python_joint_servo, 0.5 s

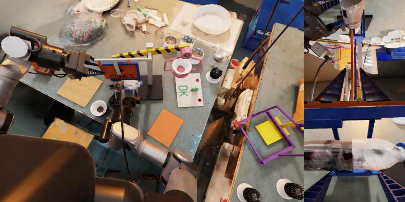R joints -32 -17 61 -102 35 69 -17, 459 8 29, 92 13 -37, 14 -99 1, 89. L joints -51 50 -19 -78 111 75 -28, 469 80 205, 12 -84 -52, 99 14 0, 29. Camera 146 -165 762, 35 4 -94, 11 -99 0
right.servo_j([-0.557, -0.300, 1.060, -1.782, 0.605, 1.207, -0.293])
right.gripper.move(0.089)
left.servo_j([-0.892, 0.879, -0.337, -1.356, 1.942, 1.301, -0.485])
left.gripper.move(0.029)

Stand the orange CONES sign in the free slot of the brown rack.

right.servo_j([-0.612, -0.308, 1.081, -1.737, 0.575, 1.204, -0.244])
right.gripper.move(0.090)
left.servo_j([-0.907, 0.861, -0.351, -1.364, 1.927, 1.283, -0.503])
left.gripper.move(0.028)
